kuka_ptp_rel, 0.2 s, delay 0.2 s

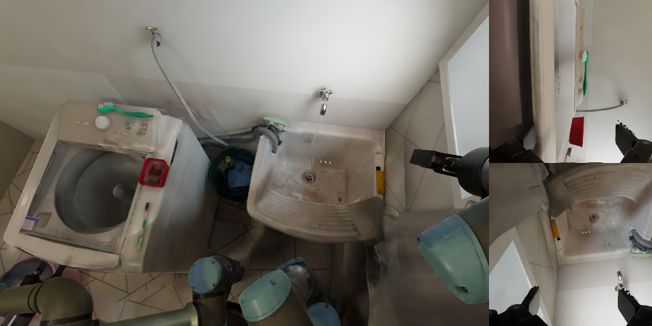R joints 47 -104 51 -58 -71 -39, 387 -264 1038, 46 3 -89, -1 100 3, 87. L joints 206 -42 59 -23 -152 265, -162 772 568, 100 -3 -4, 4 1 100, 88. Camera 98 -8 1525, 34 22 -92, 33 -94 -10

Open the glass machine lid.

R: GRIP(87.6)
L: PTP_REL {A1 -0.09, A2 -0.17, A3 -0.02, A4 0.09, A5 0.06, A6 -0.04}
